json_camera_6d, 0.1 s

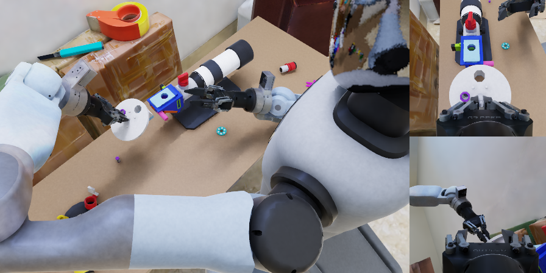R -40 -111 907, -94 -1 -35, -29 -55 78, 65. L -222 -51 913, 37 16 91, 63 68 -37, 10. Camera 1415, 0 -51 -86
{"right": {"position": [-0.040, -0.111, 0.907], "rotation": [0.206, -0.834, -0.512, -0.287, -0.551, 0.783], "gripper": 0.065}, "left": {"position": [-0.222, -0.051, 0.913], "rotation": [0.684, -0.713, -0.157, 0.626, 0.683, -0.375], "gripper": 0.010}}

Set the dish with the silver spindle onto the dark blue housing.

{"right": {"position": [-0.042, -0.104, 0.910], "rotation": [0.185, -0.853, -0.487, -0.260, -0.521, 0.813], "gripper": 0.065}, "left": {"position": [-0.228, -0.055, 0.919], "rotation": [0.700, -0.707, -0.098, 0.633, 0.678, -0.374], "gripper": 0.000}}
